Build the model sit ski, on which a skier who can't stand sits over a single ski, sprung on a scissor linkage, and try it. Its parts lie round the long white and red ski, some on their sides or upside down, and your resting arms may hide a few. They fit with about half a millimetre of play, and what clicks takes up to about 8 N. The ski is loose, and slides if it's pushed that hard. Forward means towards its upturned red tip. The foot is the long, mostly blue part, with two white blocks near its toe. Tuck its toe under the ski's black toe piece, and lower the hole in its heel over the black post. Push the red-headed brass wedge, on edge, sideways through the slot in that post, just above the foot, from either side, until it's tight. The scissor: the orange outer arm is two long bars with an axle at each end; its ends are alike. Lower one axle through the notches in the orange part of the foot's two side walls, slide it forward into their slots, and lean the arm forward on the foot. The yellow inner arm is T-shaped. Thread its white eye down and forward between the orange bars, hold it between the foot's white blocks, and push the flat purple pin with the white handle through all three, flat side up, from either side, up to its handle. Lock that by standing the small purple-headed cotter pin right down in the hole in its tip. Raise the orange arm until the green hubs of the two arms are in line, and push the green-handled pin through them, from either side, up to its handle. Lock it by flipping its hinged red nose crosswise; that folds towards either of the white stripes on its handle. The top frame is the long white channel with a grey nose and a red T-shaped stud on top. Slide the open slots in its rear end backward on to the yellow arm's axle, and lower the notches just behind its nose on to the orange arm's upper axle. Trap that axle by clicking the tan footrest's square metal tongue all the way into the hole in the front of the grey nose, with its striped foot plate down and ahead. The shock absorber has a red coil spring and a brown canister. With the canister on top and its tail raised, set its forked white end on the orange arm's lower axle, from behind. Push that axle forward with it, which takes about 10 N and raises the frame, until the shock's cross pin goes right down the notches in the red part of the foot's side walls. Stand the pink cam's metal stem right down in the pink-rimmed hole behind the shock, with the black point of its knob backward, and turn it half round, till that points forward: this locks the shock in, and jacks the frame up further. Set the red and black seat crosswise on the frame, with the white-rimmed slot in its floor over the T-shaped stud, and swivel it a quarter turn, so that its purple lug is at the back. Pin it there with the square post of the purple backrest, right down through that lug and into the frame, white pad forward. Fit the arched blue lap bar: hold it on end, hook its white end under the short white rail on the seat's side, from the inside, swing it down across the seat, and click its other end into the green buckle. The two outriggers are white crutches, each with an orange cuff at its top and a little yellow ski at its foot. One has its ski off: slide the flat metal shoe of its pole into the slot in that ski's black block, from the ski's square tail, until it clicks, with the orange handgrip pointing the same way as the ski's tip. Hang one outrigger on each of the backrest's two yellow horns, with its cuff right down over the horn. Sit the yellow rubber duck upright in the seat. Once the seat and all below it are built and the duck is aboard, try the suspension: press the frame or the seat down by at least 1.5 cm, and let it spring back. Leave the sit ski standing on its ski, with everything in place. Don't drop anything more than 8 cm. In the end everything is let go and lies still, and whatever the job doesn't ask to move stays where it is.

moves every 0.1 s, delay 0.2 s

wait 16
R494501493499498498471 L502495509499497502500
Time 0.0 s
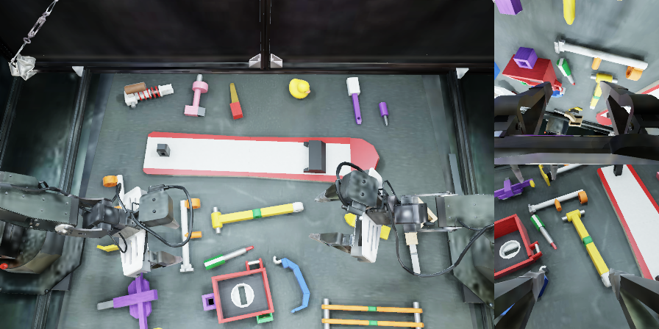C569 R523682295420559512478489403061 L461694284562578495483520597061

R487502486498497497471 L503489518499494503500
R478502476498495496484 L506480530498490504500
R472501469498493495500 L507473537498488503500
R474500471498494495500 L506473535498488503500
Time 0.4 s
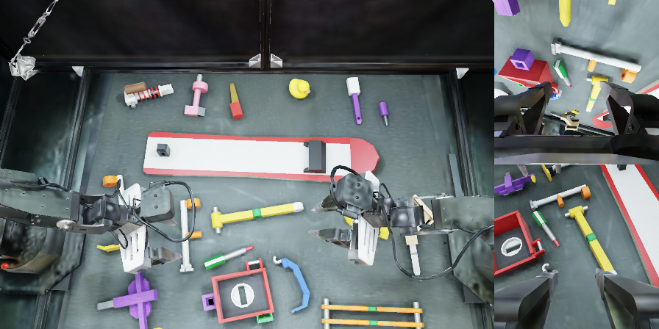C569 R520684292422562509480488403033 L460693288558581496478520595061

R474501469499495495500 L502473534499488503500
R473501468499495495500 L499472535499488503500
R471501465500495496500 L498471538499487503500
R478499473501496497500 L499477530499490502500
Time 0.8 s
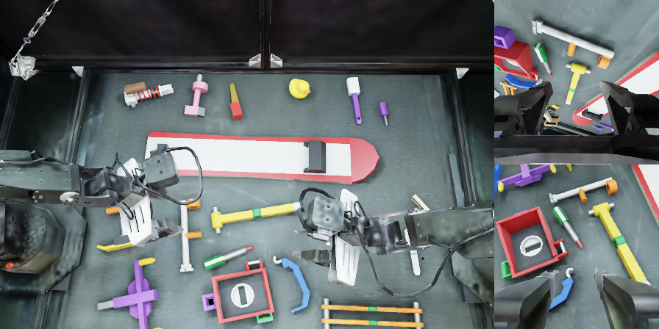C569 R512686281427569503485488402033 L460686299552585502464520591061

R478499473502496498500 L496476529499490502500
R476500470502497498500 L492473530499489503500
R474501464502497498500 L489470535500487503500
R481499472502497499500 L492476527500490502500
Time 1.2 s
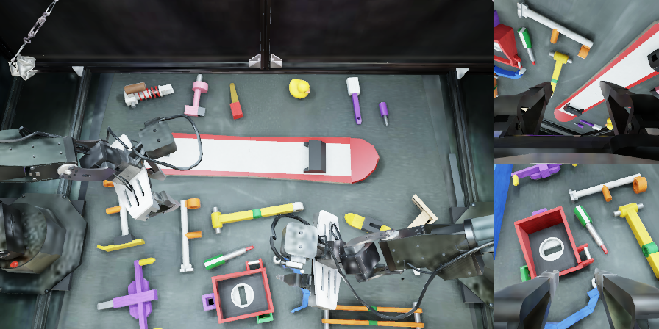C569 R505688272431572501487489401033 L457680308547588506452520585061

R481498472502497500500 L490476526500490502500
R478498469503498500500 L486473527500489503500
R476499462503498500500 L481470532500487503500
R482496469502498501500 L486475525500490502500
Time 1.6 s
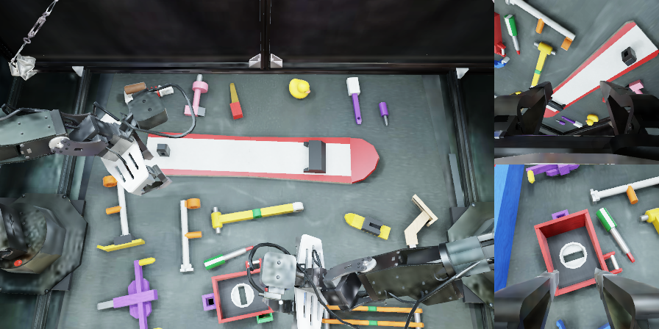C569 R499690263433575501489492401033 L452674317540591510441517579061

R483495470503499502500 L484475523500489502500
R481496468503500503500 L480472523500488502500
R480496460503499503500 L475469527500486503500
R485494468502498503500 L482476521500489502500
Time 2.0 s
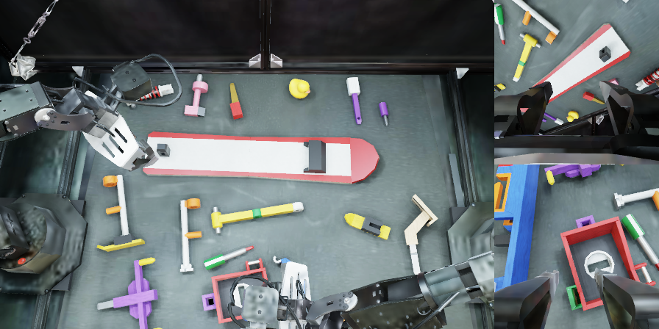C569 R493692252434575503489495401033 L446667324534593513431515571061

R485494470502499504500 L480476518500489502500
R483495470502500505500 L476473517500488503500
R482496465502500505500 L470469520500486503500
R487494472502499505500 L478475516500489502500
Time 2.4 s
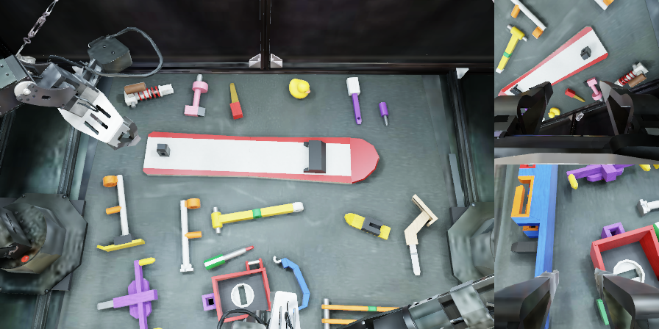C569 R489693242433574505490498401033 L438660330527595515422512561061

R487495482501500504500 L477476513500489502500
R485497490500500503500 L475475511500488502500
R485497492499500503500 L473475511500487502500
R487497494500500503500 L476478510500489502500
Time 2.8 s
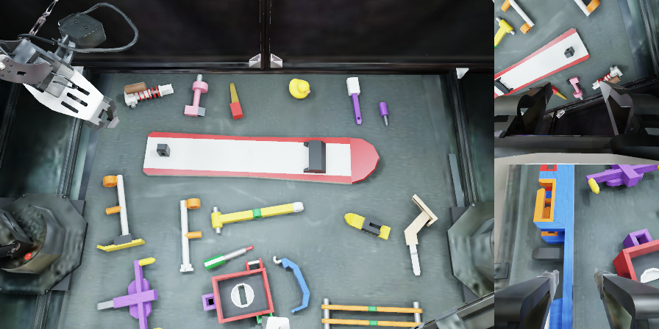C569 R485695235432573506490500400033 L429654333521596516414510551061

R490494495499500503500 L485483507501493501500
R491493495499500503500 L488485506501494501500
R491493496499500503500 L489486505501494500500
R491492498499500503500 L489486505501494500500
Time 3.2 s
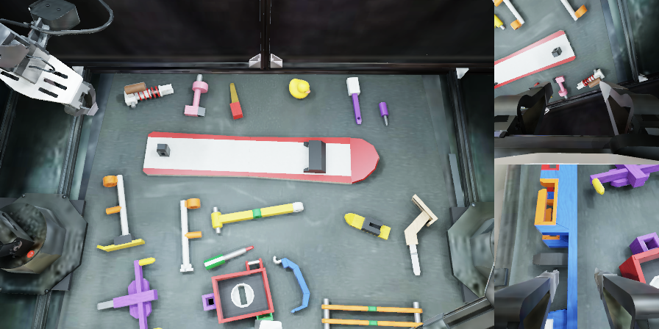C569 R483698234431572507490500400033 L423650335516597517410507543061

R492492499499500503500 L490487505501494500500
R492492498499500503500 L491488504501494500500
R492491498499501503500 L491488504501495500500
R491490500499501503500 L491488504501495500500
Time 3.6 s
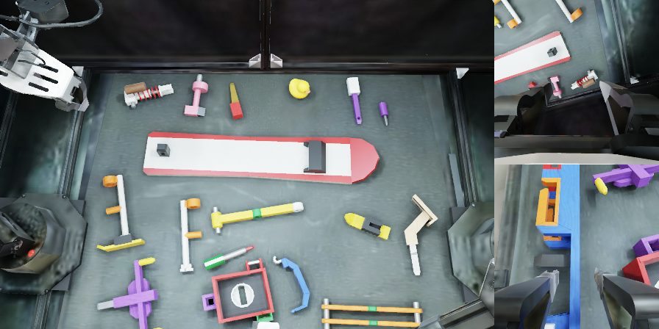C569 R482699234431572506491500400033 L420647335514598516408506538061

R492492499 L492488505502495500500
R493491500 L495490504502496500500
R493489500499501503500 L497492504502497499500
R494489500 L498493504
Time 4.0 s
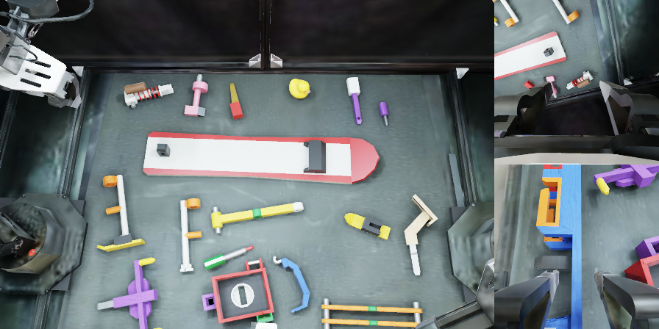C569 R481700234431572507491500400033 L418646336512598516406505535061

R494489500 L499493504
R495490500 L498493504
R494488499 L499494504
R494489499 L499494504
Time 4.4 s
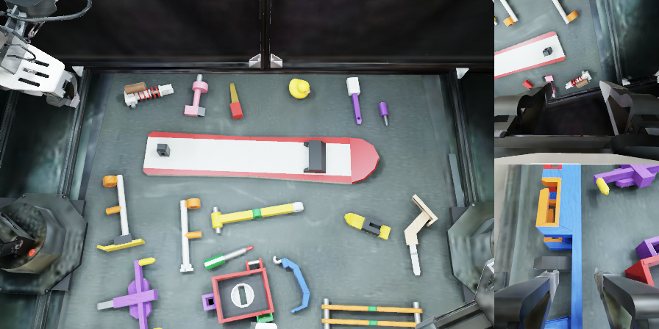C569 R481699234431572507491500400033 L417645336512598517406505534061

R494489501 L499494503
R495490500 L499494503
R495490500 L500494503
R495489500 L499494504
R495490501 L499494504
R495490501 L500494503
R495490500 L500494503
R496491500 L499494504
R498493500 L500494504
R498494500 L499494503
R499495500 L499494504
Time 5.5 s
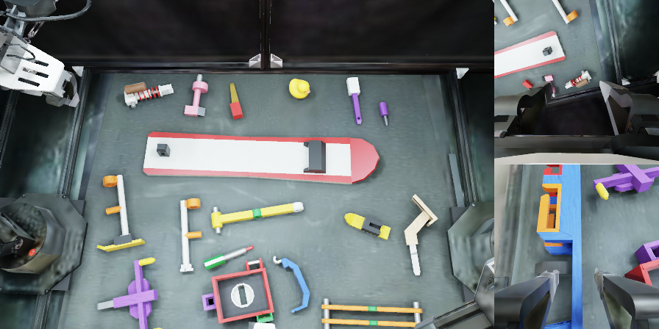C569 R480698234430571507490500400033 L417645336512598517406505534061

R499494500 L499494503
R498494500 L499494503
R498494500 L499494503
R498494499 L500494503
R498494500 L500494504
R498494500 L499494503
R499494500 L500494503
R499494500 L500494503
R499494500 L500494504
R493500501 L499494504
R488506501 L499494503
R486510502 L500494504
R488511502 L499494504
R490510500 L499494504
R492508500 L499494503
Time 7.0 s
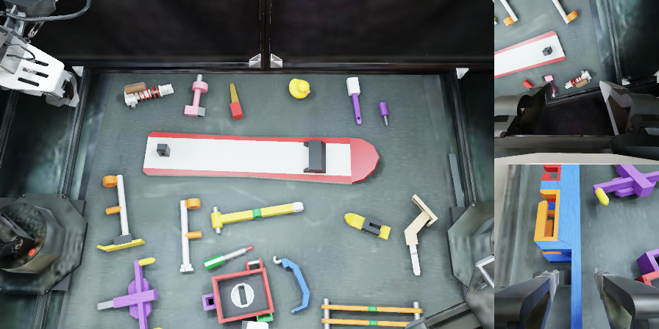C569 R476700234429570507490499401033 L417645336512598517406505534061

R494508500 L500494503
R494507500 L500494503
R493507500 L500494503
R493507500 L500494503
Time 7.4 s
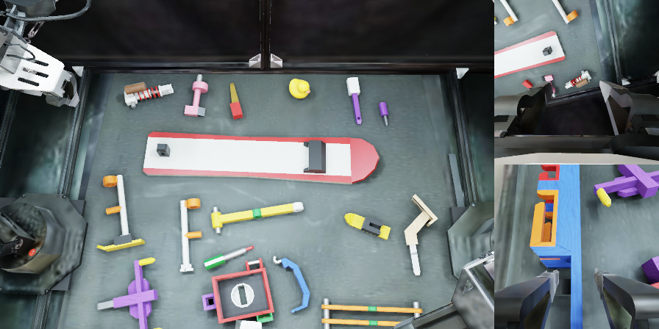C569 R474702234429570507490499401033 L417645336512598517406505534061

R495505500 L500494503
R498503500 L500494504
L500494504
L500494503
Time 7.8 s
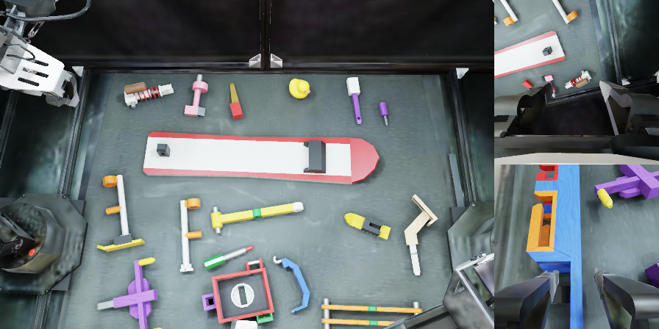C569 R472704235429570507489499401033 L417645336512598517406505534061

R499502500 L500494503
L499494504
R500502500 L499494504
R500502500 L500494503
L500494503
L500494503
R500502500 L500494504
L500494503
L499496503
L499496503
L499496503
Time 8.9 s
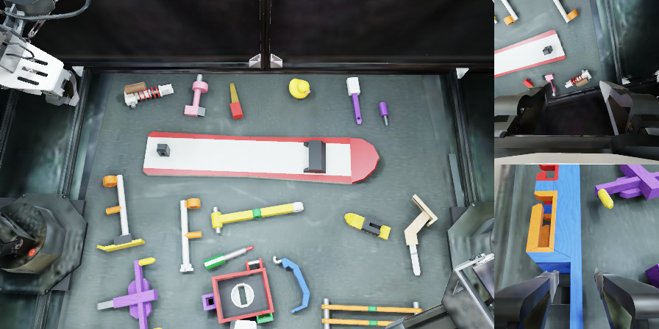C569 R472704235429570507490499401033 L417645336512598517406506534061

L499496502
L499496503
L499496503
L499496503
L500496502
L499496503
L499496503
L499496502
L500496502
R501501500500500500467 L500496502
R501500500499500500467 L500496502
R501500499500500500482 L500496502
R501500500500500500492 L500496502
R501501501500500500492 L499497502
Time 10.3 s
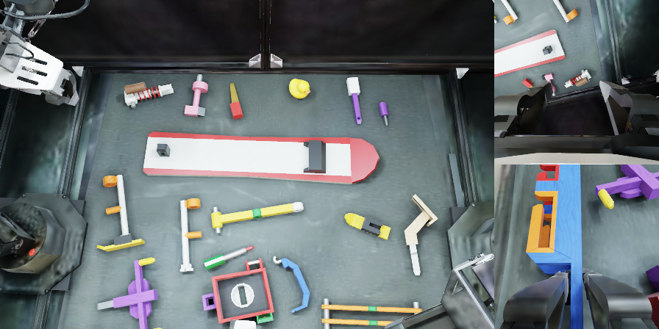C569 R472704234429570507490499400010 L417645336512598518406506534061

R501500500500500500492 L499498502
hold
hold
hold
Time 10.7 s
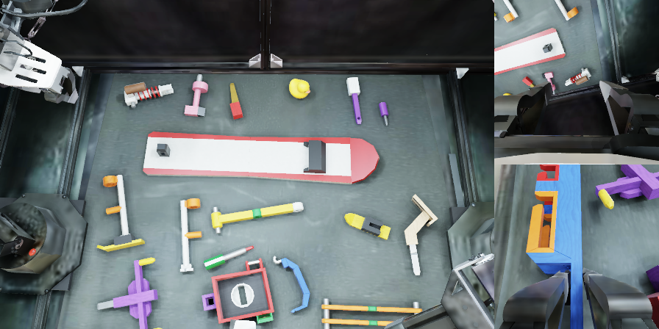C569 R472704234429570507490499400010 L417644337513598518406506533061

hold
R500491500 L507502501502505499500
R500481501 L514505501505511497500
R499468506499503500492 L521507500507516496500
R498454510497505501492 L523509498508518496500
R496452509495505502492 L520509496506515497500
R497454518493509502492 L518509495506514498500
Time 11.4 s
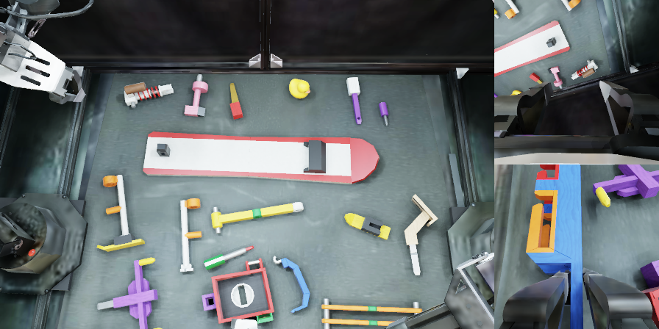C569 R474701236432573509489502401010 L422644338520595524412507546061

R498457527492512501492 L519510495506514498500
R499458533492514501492 L520509495506514497500
R501461535491515501492 L521509494507516497500
R504463536490516500492 L522509492507517497500
